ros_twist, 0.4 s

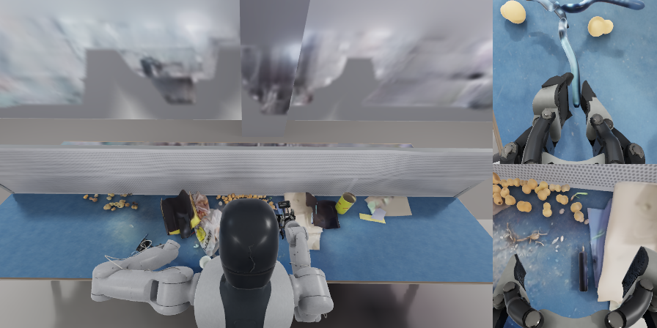R 453 -231 205, 81 14 -57, 16 -99 -2, 121. L 260 579 54, 20 68 -70, 95 -30 -2, 9. Camera -107 -5 1295, 67 0 -75, 1 -100 0

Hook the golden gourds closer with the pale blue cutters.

right_twist: {linear: {x: 0.000, y: 0.000, z: 0.000}, angular: {x: 0.00, y: 0.00, z: 0.00}}
right_gripper: {position: 0.121}
left_twist: {linear: {x: -0.087, y: -0.089, z: 0.035}, angular: {x: 0.00, y: 0.00, z: -0.47}}
left_gripper: {position: 0.000}
